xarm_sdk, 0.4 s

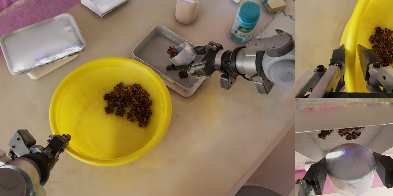R 446 -261 57, 78 14 -61, -17 99 0, 64. L 480 124 88, 35 -54 -77, 0 -82 57, 20. Camera 139 200 853, 33 -34 -88, -72 -70 0
right.set_servo_cartesian([445.7, -260.8, 57.4, 179.6, 52.7, -170.4])
right.set_gripper_position(619)
left.set_servo_cartesian([480.4, 123.6, 88.1, 143.4, -16.7, 12.0])
left.set_gripper_position(193)

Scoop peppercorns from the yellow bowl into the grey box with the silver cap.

right.set_servo_cartesian([460.0, -254.2, 56.8, 173.5, 38.3, -176.6])
right.set_gripper_position(224)
left.set_servo_cartesian([480.6, 123.7, 88.4, 143.4, -16.8, 12.0])
left.set_gripper_position(0)
